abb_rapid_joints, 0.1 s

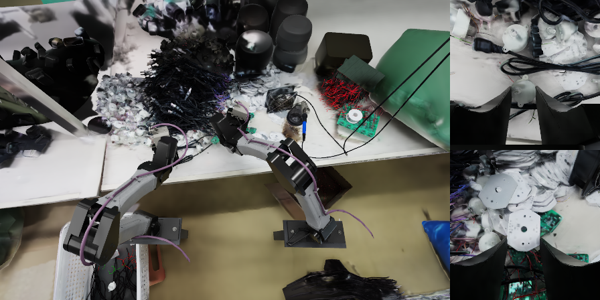R joints 45 132 87 3 58 41, 468 -25 38, 88 -32 -35, -36 -93 -6, 44. L joints -19 75 29 -6 -23 -25, 289 266 34, 67 18 -72, 25 -97 -1, 33. Camera -31 16 920, 37 2 -93, 2 -100 -2
T_ROB_R: MoveAbsJ [45.2,132.3,87.4,2.7,58.1,41.0], vmax, fine, tool0;
T_ROB_R: g_MoveTo 44.3;
T_ROB_L: MoveAbsJ [-19.2,74.6,29.2,-5.8,-23.0,-25.4], vmax, fine, tool0;
T_ROB_L: g_MoveTo 32.6;

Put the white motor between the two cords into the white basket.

T_ROB_R: MoveAbsJ [45.1,129.0,86.9,2.6,58.5,41.4], vmax, fine, tool0;
T_ROB_R: g_MoveTo 0.0;
T_ROB_L: MoveAbsJ [-19.0,66.7,27.9,-6.4,-22.9,-26.0], vmax, fine, tool0;
T_ROB_L: g_MoveTo 0.0;
